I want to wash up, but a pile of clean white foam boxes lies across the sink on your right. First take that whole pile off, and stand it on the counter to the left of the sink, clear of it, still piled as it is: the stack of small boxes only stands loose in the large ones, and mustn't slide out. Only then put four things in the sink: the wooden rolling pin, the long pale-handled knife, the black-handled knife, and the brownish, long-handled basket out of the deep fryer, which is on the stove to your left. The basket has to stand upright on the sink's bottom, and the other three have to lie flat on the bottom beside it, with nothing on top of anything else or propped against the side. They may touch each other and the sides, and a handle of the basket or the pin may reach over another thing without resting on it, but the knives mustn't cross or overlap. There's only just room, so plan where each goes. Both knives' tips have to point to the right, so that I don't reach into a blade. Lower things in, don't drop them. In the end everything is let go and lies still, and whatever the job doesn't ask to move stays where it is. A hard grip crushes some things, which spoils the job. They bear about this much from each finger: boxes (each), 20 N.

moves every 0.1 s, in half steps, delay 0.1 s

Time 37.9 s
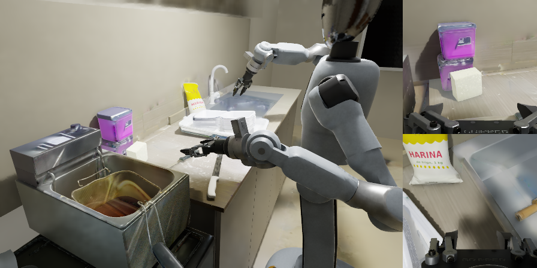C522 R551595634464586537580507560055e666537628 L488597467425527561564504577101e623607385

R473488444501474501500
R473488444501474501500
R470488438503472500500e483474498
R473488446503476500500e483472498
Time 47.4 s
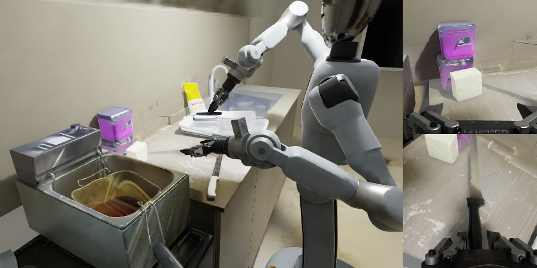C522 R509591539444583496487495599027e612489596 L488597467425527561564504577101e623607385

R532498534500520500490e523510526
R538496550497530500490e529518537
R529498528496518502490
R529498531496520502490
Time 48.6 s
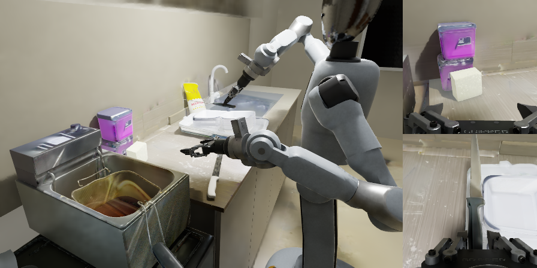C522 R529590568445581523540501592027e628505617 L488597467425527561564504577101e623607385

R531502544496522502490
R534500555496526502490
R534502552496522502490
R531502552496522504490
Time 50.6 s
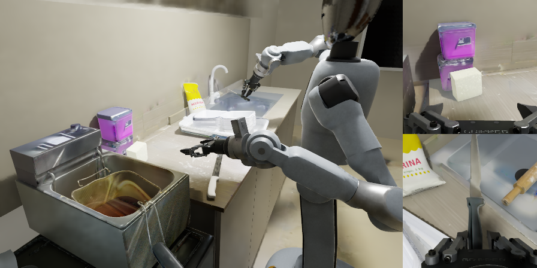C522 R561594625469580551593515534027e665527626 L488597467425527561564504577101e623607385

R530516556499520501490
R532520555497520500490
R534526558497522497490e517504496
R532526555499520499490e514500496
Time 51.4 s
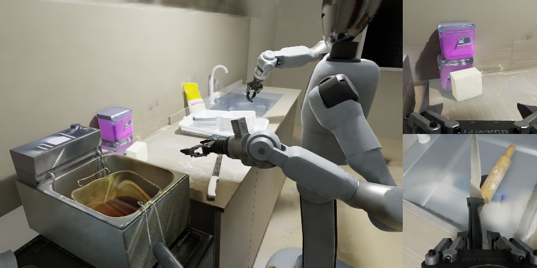C522 R574603649486582556599515504027e673533626 L488597467425527561564504577101e623607385

R532532555499518499490
R530532551499518499490
R530534551497518497490e499496499
R532536555498518496490
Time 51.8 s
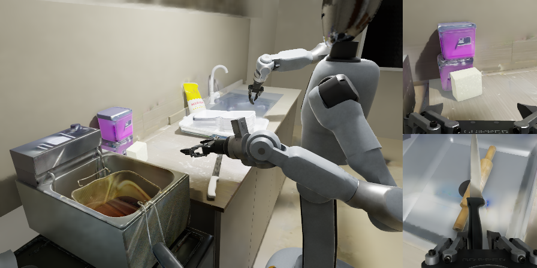C522 R580610659494583556599514491027e674535626 L488597467425527561564504577101e623607385

R530530554498516496490
R527530551500516497490
R530534554498518496490
R530532551498516496490
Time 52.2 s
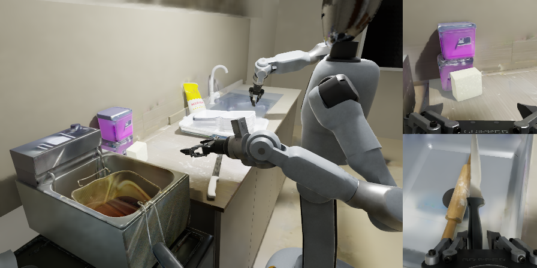C522 R586616670502583555597512479027e673534626 L488597467425527561564504577101e623607385

R530530554499516499490
R530534551497516497490
R530532548498516496490
R516518530500510497490
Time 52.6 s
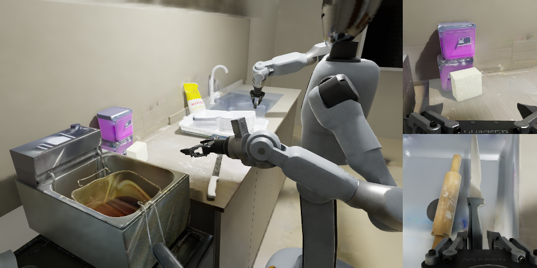C522 R592623680510584553594510467027e671534627 L488597467425527561564504577101e623607385

R513514525500508497490
R513514525500508500490
R513514525500508500490
R512514519499506499490
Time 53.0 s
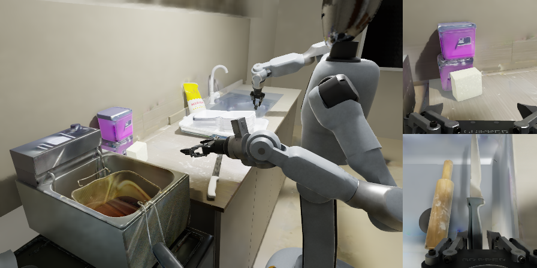C522 R595626685514584552592509461027e669534627 L488597467425527561564504577101e623607385

R509510516500504497490e495514503
R506508514500504497490e496516504
R505510510
R506508511500504500490
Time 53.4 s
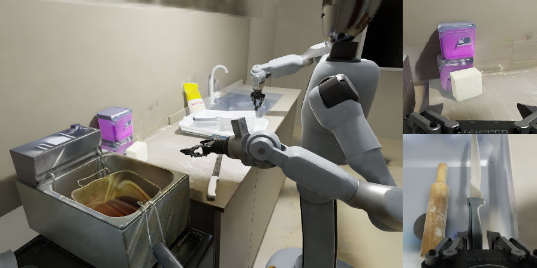C522 R597628688517584551591507458027e668536628 L488597467425527561564504577101e623607385

R505506512
R502504510500504500490
R499502504
R496500502e500508500
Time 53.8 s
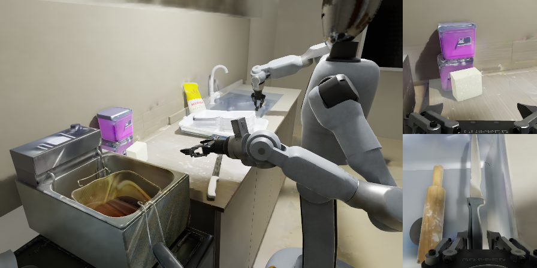C522 R598629690518584551589507456027e667536628 L488597467425527561564504577101e623607385

Re503508500
hold
hold
hold
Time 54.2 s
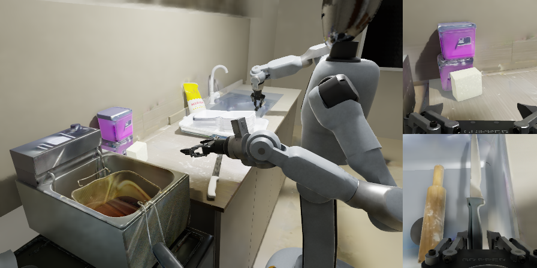C522 R598629690518584551589507456027e667537628 L488597467425527561564504577101e622607385

hold
L500498506500502500500e494500498
L503494524499508501500e481498491
L509490551499518501500e462494482
L514488574497526503500e442490475
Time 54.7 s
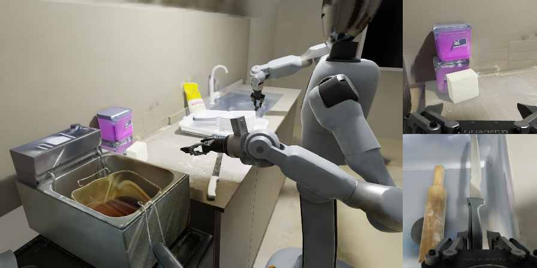C522 R598629690518584551589507456027e667537628 L489596470428527564567505574101e619606383

L522486589496532504500e426484469
L533486602495540503500e412474464
L541492604492544503500e397464462
L551500599486546504500e390450464
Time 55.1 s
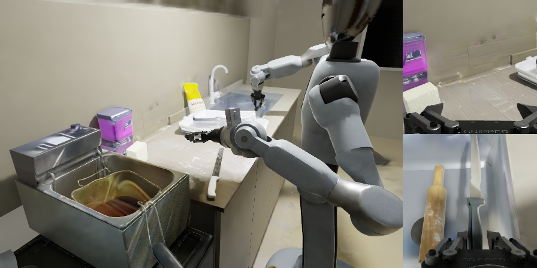C522 R598629690518584551589507456027e667537628 L495593490446528580584509554101e603601376

L561510591482548502500e385436467
L564520576478548504500e382420470
L565534553472546502500e388402475
L563544529466544499500e393386482
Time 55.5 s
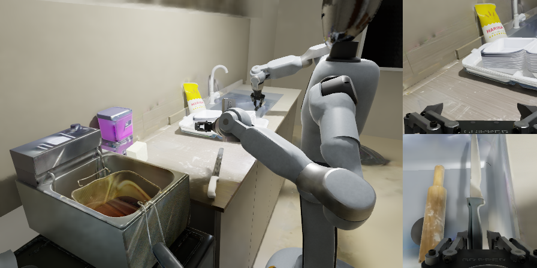C522 R598629690518584551589507456027e667537628 L509596508476539589597517519101e580587370

L551550503463540499500e403372489
L535554475460534499500e420362496
L521552449456528501500e438354504
L507546426455520500500e457348510
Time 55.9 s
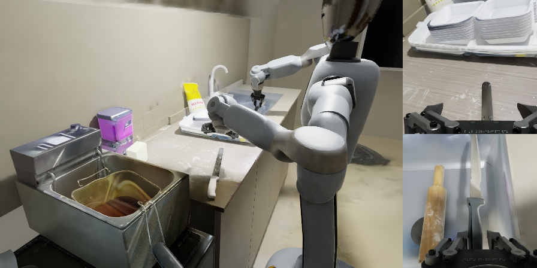C522 R598629690518584551589507456027e667537628 L521607507500563578598517486101e561560368

L493536408455514500500e477350517
L480524391455508500500e496356523
L472510384456502501500e510360528
L468496380460496502500e524370530
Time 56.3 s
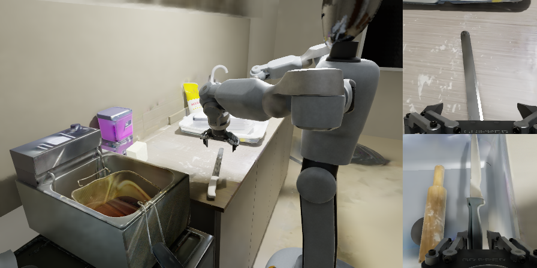C522 R598629690518584551589507456027e667537628 L520614487507585552596509472101e557528372

L466482382465492501500e537382530
L468472386469490502500e541398532
L471466397472488504500e546414530
L479466412476488503500e543430527
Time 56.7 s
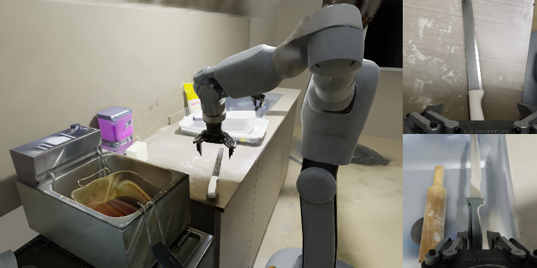C522 R598629690518584551589507456027e667537628 L514610463504595530597503475101e564505378

L485470430483490501500e535446523
L487476448489492501500e528462517
L493484469493494502500e519478509
L498492487e510490504
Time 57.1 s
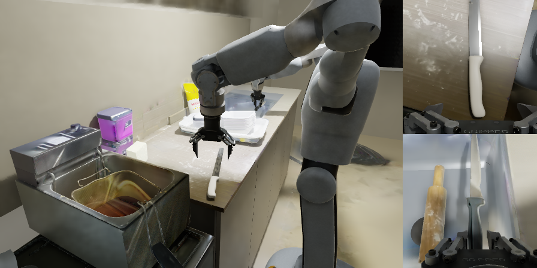C522 R598629690518584551589507456027e667537628 L511605450502598519598502481101e570494382

hold
hold
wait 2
R500526500495498490490 L502520507500500500490
R499552501491498484490 L502540515500500500490
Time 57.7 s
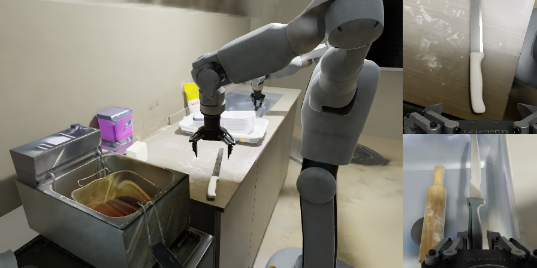C522 R598629690518584551589507456027e667537628 L511604449501598518598502482101e571493383

R496564504492498482490 L507552519501502499483
R500564506495500485490 L507550519500502500488e470500516
R503566503497500489490e459538507 L508548518499500499484e469494523
R503566503498500493490e473548506 L509546516499502499489
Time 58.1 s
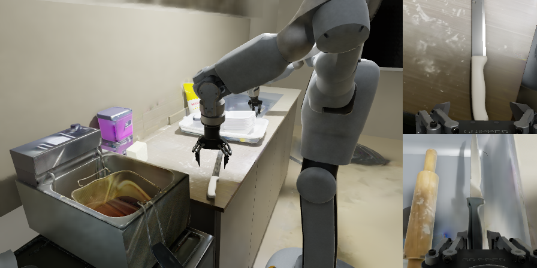C522 R597642690527585546590494457027e654538630 L511615452500598518598503482082e565496384

R503568497 L505548518500500500484
R499566499 L507548519501500499489
R500564497 L507546517501502499486e465500525
R501562499e486544501 L505544515500502500491e466492532
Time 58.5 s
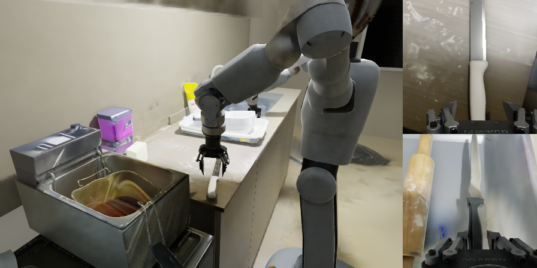C522 R598656690529584545590492457027e649545631 L512624456501598518598503482064e558498386

R501552499e492544500 L505540510499500499492
R501544496 L506536511
R497530500 L503532508
R496522499 L502530507e477498523
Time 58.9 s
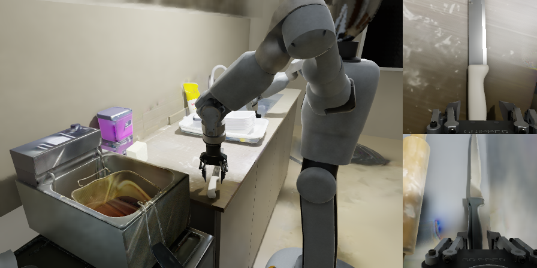C522 R598666690530584545590492457027e647551631 L513632458501598518598502482054e553498390

R496510499500500500520 L500518503500500500460e484492521
R497504500500500500520 L499506499499502501460
R496500499500500500516 L497502500500500500460
R497502497500500500505 L499500499500500500469
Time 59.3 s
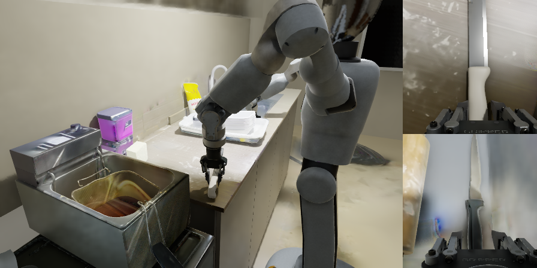C522 R598667691530584545590492456043e646552631 L513635459501598518598502482032e550498392

R497502497 L499502499500500500469
L500502500500500500469
hold
R488470481 L500472500
R477438466 L500444500
R463416467500492506500 L501430514
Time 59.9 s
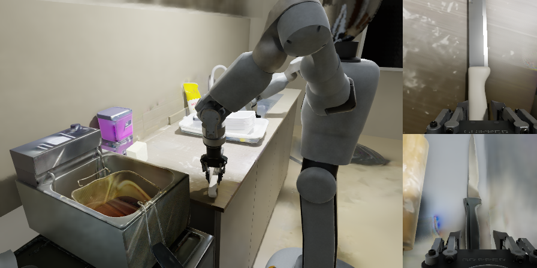C522 R597664688531584545589491456045e647551631 L513632458502598518598502482032e552496392

R464410471502486507500e545476500 L508432524503502503490e541454515
R465404477502478510500 L518430540506506505490e542454516
R458398478501470514500 L524430548506506505490
R461394484502468515500 L526432555506508505490
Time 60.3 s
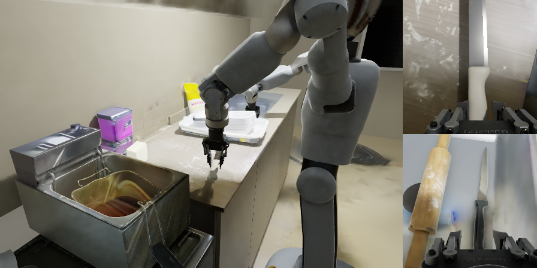C522 R590645683521585549595496468045e656546630 L515618464500598520598504481032e560488395

R461394484504466514500 L519430557505508507490
R463404481503466511500 L513430560507506507490e534464525
R463412478502464510500 L508430563507506507490e533460532
R467428476503464505500 L499430564505506507490
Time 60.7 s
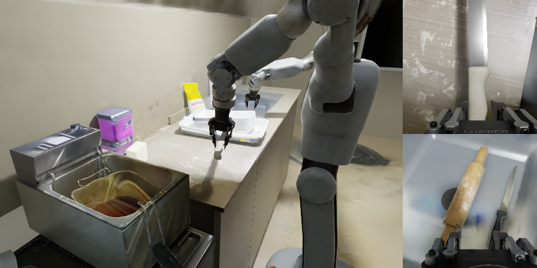C522 R582625679501585553600504493045e670544628 L519604476497597525597509477032e567482397

R469438475504464504500 L493428568507506507490
R477460477503472503500 L486444555506506505490
R488476487501484501500 L488464535e512476532
R492488491503488500500 L492476525503502503490e512476532
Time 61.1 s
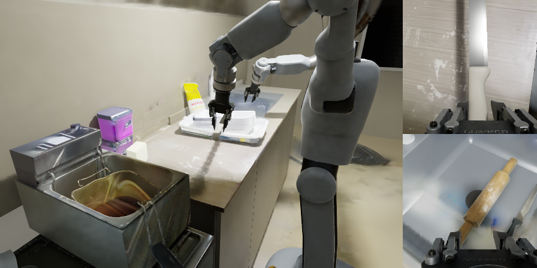C522 R577615675488584553599505515045e677545626 L518592488495596529595513473032e569478402

R493488493503490500500 L491480519
R495492493500494500500 L494484516
R496490496500494500500 L495484514
R496492496 L496486513
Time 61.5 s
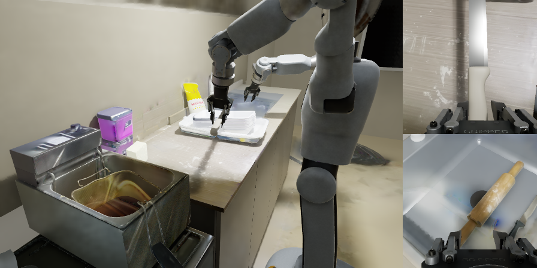C522 R576614674485583553598504521045e678545625 L517589491494595530595514472032e571475407

R496492496501496501500 L496486513501500501490
R496492496501494501500 L496488513e511488515
R497492497500494500500 L498490511e511488518
R497494500 L495492506
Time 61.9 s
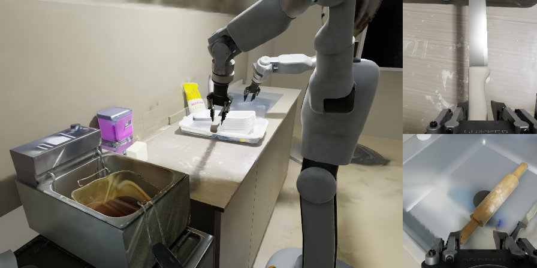C522 R575613673483583553597504525045e679545625 L517587493494595530595515472032e571473409

R499496501 L497496503
hold
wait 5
R488488489501484499500 L499498513501502501490
R476476479504468496500 L500500524
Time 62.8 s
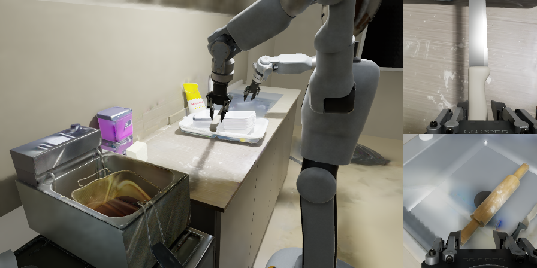C522 R575612672482583552596504528045e679545625 L516586494494595530595515472032e571473410

R472468475505464497505 L499500531
R471470472504462496505 L497500530
R471470472505462494505 L496500529500502503490
R472468475504464496500 L499500528
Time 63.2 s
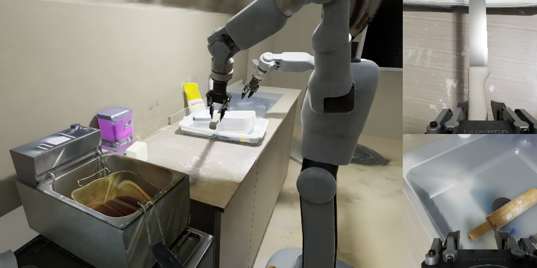C522 R569607667471583548585499553049e682546624 L516586500494595531595516471032e569472414

R470470473504464496500 L500500530
R470470476508470497500 L497500530501500501490e497490530
R485482487503480497500 L497500516e504490522
R485482481500472494500e499344475 L498502514
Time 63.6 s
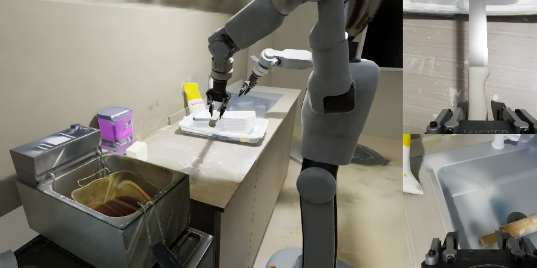C522 R563601662462582544571495570051e682542623 L516586506493595532594517471032e568471419

R488470487504464493500e492308458 L497502521
R497456492508458491500e491300444 L499500528501502501490
R508452497512458489500e491322435 L497500530
R511452494515464489500e490372443 L499500531
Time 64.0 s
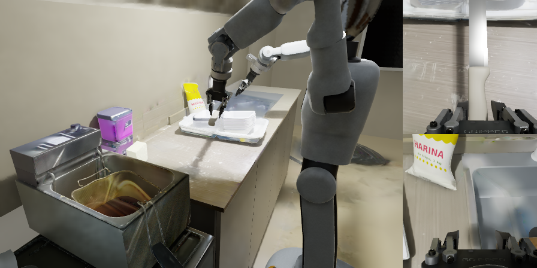C522 R556597654454582533549493587051e679518619 L516587510493594532594517471032e567470423

R500464476511466491500 L497500530
R494468462509466492505 L497500530501502501490
R493466456511466494505e495446463 L497500530
R497462449514466494500e499442456 L499500528e497496527
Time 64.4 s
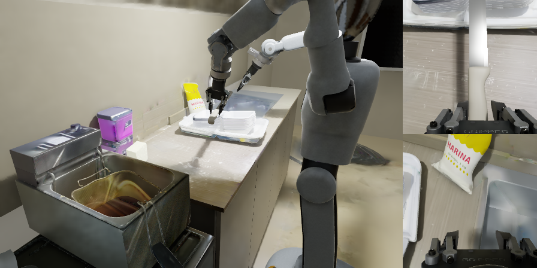C522 R555589650451583528527484595053e678502611 L516587516493594533594518470032e565470427

R501460448517466493500 L497500530500500503490e499496526
R502460443517468493500 L497500530
R504460442515468495500e507446444 L499500528501502501490
R503474460510480498500e494442444 L498500517
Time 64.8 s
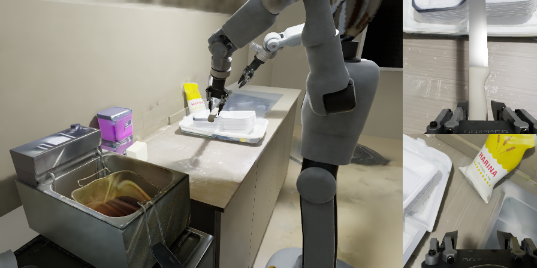C522 R554579637447582523499472596056e679492603 L516587522492594533593519470032e563469432

R509476468514482496500 L498500517
R510472453515474495500 L500500524
R505474459511480497500e498458445 L498500520
R503472457511480497500e492450434 L497498519
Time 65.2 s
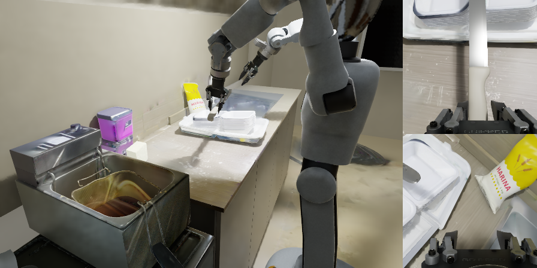C522 R555573628445581522483464592056e680484593 L516587526492594534593519469032e562469435

R509470451515474495500 L497500521501500501490
R505476461513480498500 L498500520
R499480456510480498500e497472452 L500500518
R494476441514474496500e495468445 L498500523e486506506
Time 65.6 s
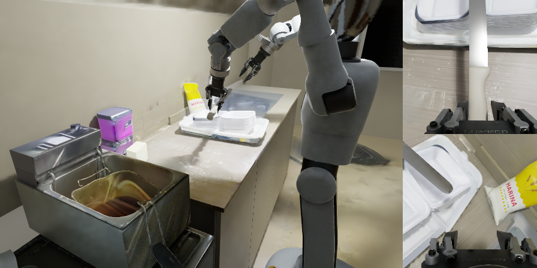C522 R555567619443580519468457584056e681478583 L516587530492594534593520469032e561470438

R499482459514480496500 L497500519e486506501
R491490449511480497500 L498498517501502501490
R485492439512476495500 L497498521
R484492440511478497500 L498500520
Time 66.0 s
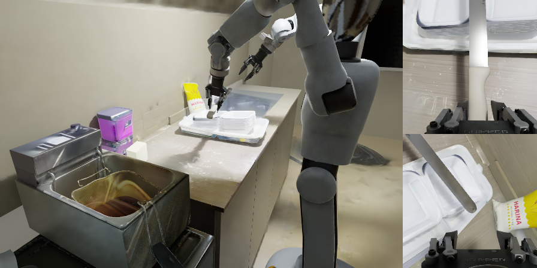C522 R554564609442580517454451574056e680474576 L515587534492593535593520469032e559471440

R480498445511480497500 L500500518
R475502438513478498500 L498498520501500501490
R475506438511478497500 L498500520
R474512439510480495500 L498500520
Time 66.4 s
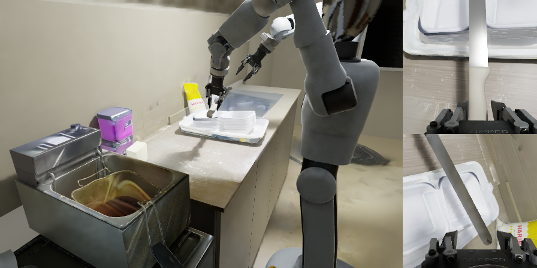C522 R549562597441579515443446562056e677472573 L515587538491593535593521468032e558471443

R468514437511480497500 L498500520
R470514441510482498500 L498498520e486508504
R471516439508482497500e462490504 L498500520501502501490e485508502
R468518440510482495500e455490505 L498498523
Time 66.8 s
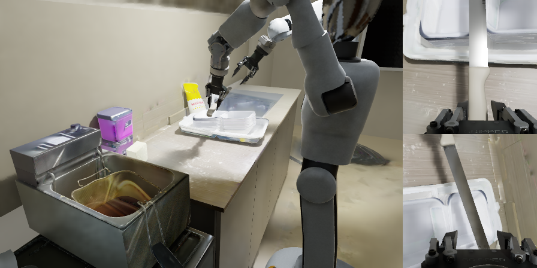C522 R543564586440579513436443551056e671469572 L515587541491593535593521468032e556472445

R468516442508482497500 L497498521
R468514442510482498500 L498500523
R468514442510482498500 L498500520
R471514445508484497500 L498498517501500501490
